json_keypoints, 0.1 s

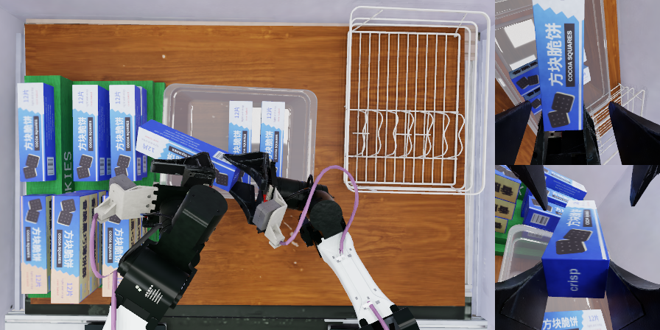R 427 48 218, 17 98 13, 83 -21 52, 53. L 421 99 272, 59 17 -79, 80 -25 55, 84. Camera 452 8 971, -2 0 -100, 2 -100 0
{"right": {"points": [406.5, -69.6, 202.4, 396.8, 55.4, 198.9, 457.3, 39.8, 236.8]}, "left": {"points": [349.8, 78.0, 366.2, 462.6, 85.8, 300.3, 379.2, 111.9, 243.3]}}

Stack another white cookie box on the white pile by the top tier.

{"right": {"points": [406.6, -69.7, 202.5, 413.1, 51.2, 209.1, 441.2, 43.9, 226.7]}, "left": {"points": [350.9, 84.2, 359.2, 461.6, 105.5, 292.7, 375.2, 129.0, 238.6]}}
